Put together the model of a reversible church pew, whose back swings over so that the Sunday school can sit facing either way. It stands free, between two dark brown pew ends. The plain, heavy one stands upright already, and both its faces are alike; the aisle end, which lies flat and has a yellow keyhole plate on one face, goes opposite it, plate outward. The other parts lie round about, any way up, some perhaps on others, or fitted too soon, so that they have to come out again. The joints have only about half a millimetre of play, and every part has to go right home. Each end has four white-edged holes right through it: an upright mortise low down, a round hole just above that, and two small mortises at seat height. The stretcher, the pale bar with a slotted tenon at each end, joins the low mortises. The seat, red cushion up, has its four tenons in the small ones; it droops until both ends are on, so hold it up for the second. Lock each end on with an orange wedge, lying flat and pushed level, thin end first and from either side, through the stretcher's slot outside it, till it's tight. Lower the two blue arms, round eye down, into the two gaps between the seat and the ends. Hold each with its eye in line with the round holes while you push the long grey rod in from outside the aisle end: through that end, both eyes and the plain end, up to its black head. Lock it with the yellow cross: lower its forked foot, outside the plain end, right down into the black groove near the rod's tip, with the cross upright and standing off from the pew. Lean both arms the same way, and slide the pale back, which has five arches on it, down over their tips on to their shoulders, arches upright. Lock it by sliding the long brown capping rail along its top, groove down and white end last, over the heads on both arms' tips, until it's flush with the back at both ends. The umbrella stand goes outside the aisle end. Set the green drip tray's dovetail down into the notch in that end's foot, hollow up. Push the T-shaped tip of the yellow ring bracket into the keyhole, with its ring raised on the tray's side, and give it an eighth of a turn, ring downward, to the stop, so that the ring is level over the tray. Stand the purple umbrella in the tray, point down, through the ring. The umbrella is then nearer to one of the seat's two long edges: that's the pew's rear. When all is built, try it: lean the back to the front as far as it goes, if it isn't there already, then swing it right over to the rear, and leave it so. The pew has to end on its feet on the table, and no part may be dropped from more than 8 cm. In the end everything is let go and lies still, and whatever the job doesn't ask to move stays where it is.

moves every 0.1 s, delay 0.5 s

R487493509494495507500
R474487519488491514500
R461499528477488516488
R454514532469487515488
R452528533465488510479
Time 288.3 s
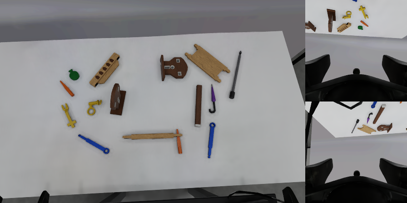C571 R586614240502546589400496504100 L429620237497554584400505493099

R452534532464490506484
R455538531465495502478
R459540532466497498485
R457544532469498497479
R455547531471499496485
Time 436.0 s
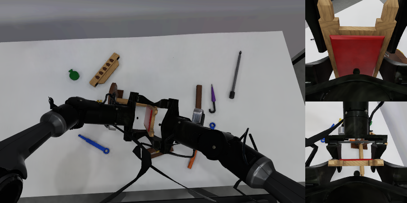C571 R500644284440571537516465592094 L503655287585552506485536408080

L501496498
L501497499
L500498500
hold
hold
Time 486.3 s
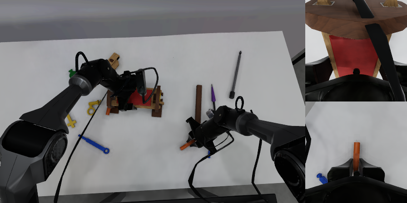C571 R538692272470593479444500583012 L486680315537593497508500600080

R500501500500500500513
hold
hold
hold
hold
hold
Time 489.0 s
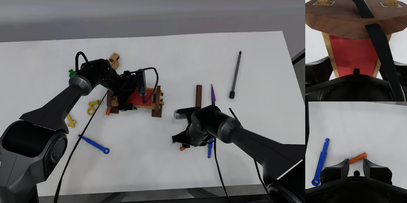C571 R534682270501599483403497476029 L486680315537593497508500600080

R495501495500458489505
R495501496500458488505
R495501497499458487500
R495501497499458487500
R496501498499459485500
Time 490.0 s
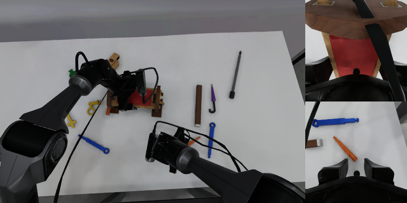C571 R527683265533594509491512401033 L486680315537593497508500600080

R504503504498477485500
R503500504499488491500
R502497503500496496500
R502497502
R502497502
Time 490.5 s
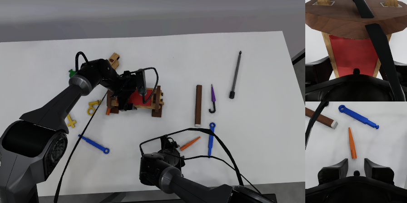C571 R526686264543587525542505409033 L486680315537593497508500600080

R502497502
R502498501
hold
hold
hold
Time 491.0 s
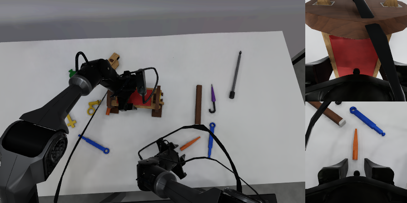C571 R526687265547583530555499417033 L486680315537593497508500600080

hold
R503506503501502500500
R506511505
R508513507501503501500
R507513507502503502500
R505509504501502502500
R504509502
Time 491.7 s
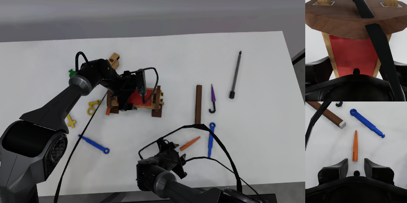C571 R527686265548582531556499417033 L486680315537593497508500600080

R504509502
R505510502
R506510502
R506510502
R505508501
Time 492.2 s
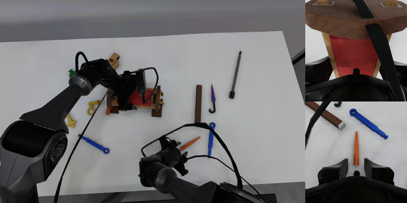C571 R529690267548582531554500416033 L486680315537593497508500600080

R503505500
R502503500
R501503500
R501503500500501501467
R502503500500501501467
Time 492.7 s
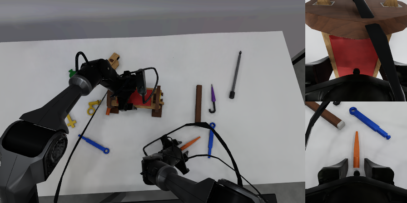C571 R530693268548582531554500416033 L486680315537593497508500600080

R502503499500501501482
R501502499500501501489
R501502499499501501489
R501502499499501500489
R501502499
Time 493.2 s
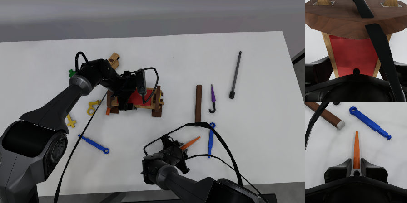C571 R530693268548582531554501416013 L486680315537593497508500600080

R501502499
R501502499
R500502499
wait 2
R500489500500498500490
R500476500501495501490
R494470506503482501490
R485466513506470501490
R475472522507460501490
R468478526507456500490
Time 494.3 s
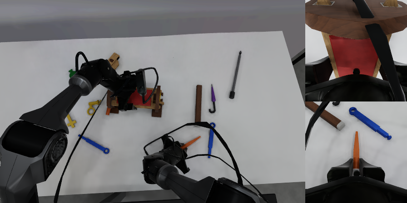C571 R531693269548582531553501415013 L486680315537593497508500600080

R463485530506455499490
R460489532506455499490
R457496533504456498490
R457503533503458497490
R468504530503470497490
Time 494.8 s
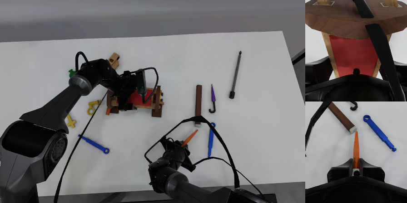C571 R528687272533582547579503439012 L486680315537593497508500600080

R477501528503480498490
R484494520504490499490
R488490514504494500490
R490489508504496500490
R491489507504497500490
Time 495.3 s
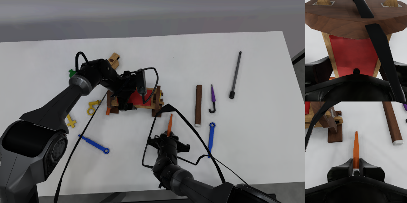C571 R515690282505582557600501490012 L486680315537593497508500600080

R491488507505497500490
R491488507505498501490
R493490505504498500490
R495492504503499500490
R497494502
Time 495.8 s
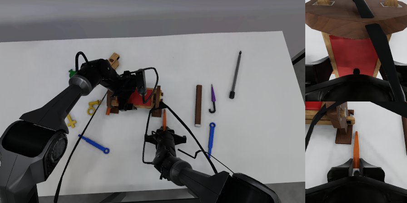C571 R513692286502582557600500497012 L486680315537593497508500600080

R498495501
R499496501
R499497501
hold
hold
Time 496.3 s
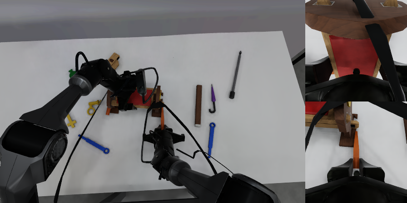C571 R511690287500580559600500500012 L486680315537593497508500600080

hold
R498500501
R496500503
R495500504
R496502504
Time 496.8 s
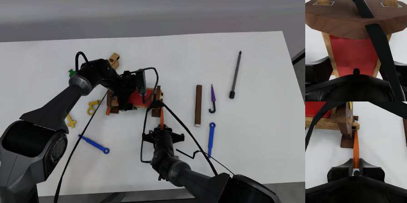C571 R510689287500580560600500500012 L486680315537593497508500600080

R500504505
R502505507
R502505506
R502506506
R502506508
R502506508
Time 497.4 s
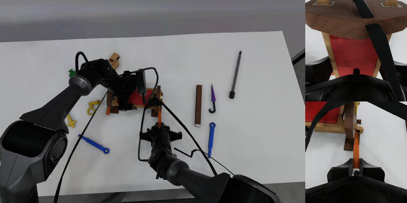C571 R508688289499579561600501500012 L486680315537593497508500600080

R502506506
R502506504 L501500497
R502506504 L501500497
R501506504 L501500497
R501505503 L501500497
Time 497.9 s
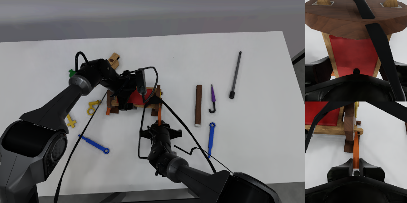C571 R508688291500579561600500501013 L486680315537593498506499600080

R502504502 L501500497
R501502499 L501500498
R499501496
R499501496 L499500502500497500490
R499501496 L499500502500497500490
R499501496 L499500502500497500490
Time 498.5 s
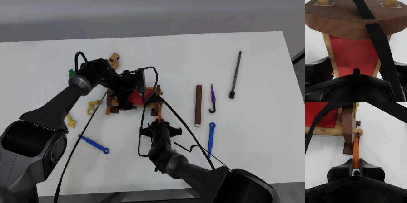C571 R509689293500580560600500499013 L486679315537593497510499600080

R500501497 L499500502500497500490
R500501497 L499500502
hold
hold
hold
hold
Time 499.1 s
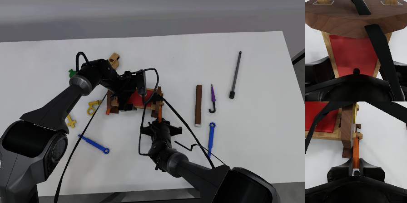C571 R509689293500580560600500499013 L486679314537593497510499599080

R502500504
R502500509
R502500512
R502500514
R501500515
R501500514
R501500513
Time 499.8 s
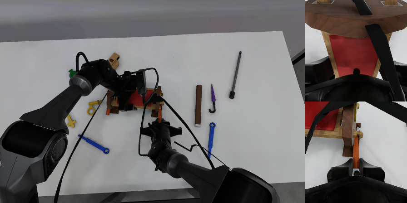C571 R509689293500580560600500500013 L486680314537593497509500600080

R501500513
R501500511
R501500509
R501500507
R501500506
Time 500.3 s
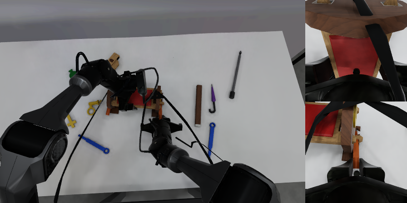C571 R509689297500580560600500501013 L486680315537593498508500600080

R501500506
R501500505
R501500504
R501500503
R501500502
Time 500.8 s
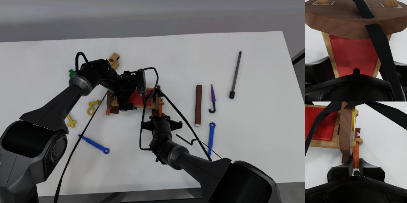C571 R509689298500580560600500501013 L486680315537593498507500600080

hold
hold
R500500501500501500514
R500500501500501500514
R500499501501500500511
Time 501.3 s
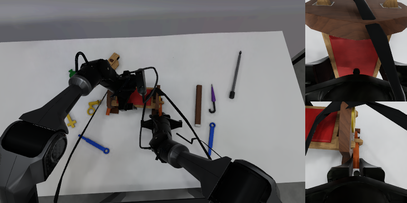C571 R509689299500580560600500501013 L486680315537593498507499600080

R499499498
R499499496
R499499496
R499499497
R499499498 L500500500500500500514
R499498499 L500500500500500500514
L500500500500500500509
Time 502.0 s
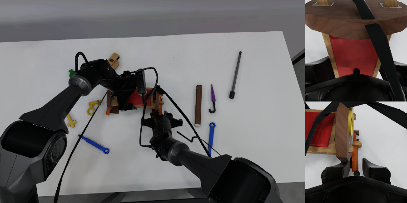C571 R509689300500580560600501499026 L486680315537593498508499600080

R500498501
R500498501 L498502501
R500498501 L498502501
R500498501 L498502501
L498502501
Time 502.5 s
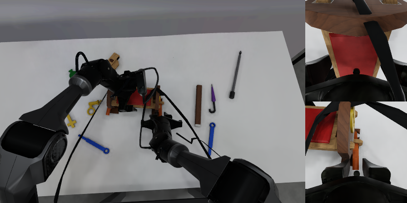C571 R509690299500580560600500500026 L487679315537593498509499600092

L499501501
hold
L499501501
L499501500
hold
R500488491499501501500 L493487501
R500476481 L487472501500498500500
R509476473493507513500 L482462493495486499500
R516484469487513525500 L479458487490473498500
R521495472482519532505 L476464481486464498500
R523500477480522534506 L475470477483461497500
R519501483480524534516 L476475477483460496500
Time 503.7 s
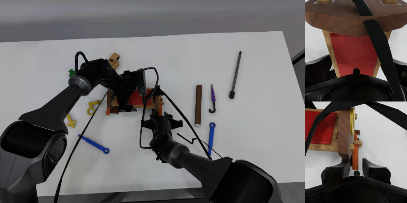C571 R509687299500580561600501500026 L486678315537593497509499600092

R515501486480525533514 L476478479483460496500
R511501491480525532519 L477483483483460496500
R508501494479526532513 L477486486483460495500
R504501499478527532518 L478490488483460495500
R502501502477527532512 L479492489482460495500
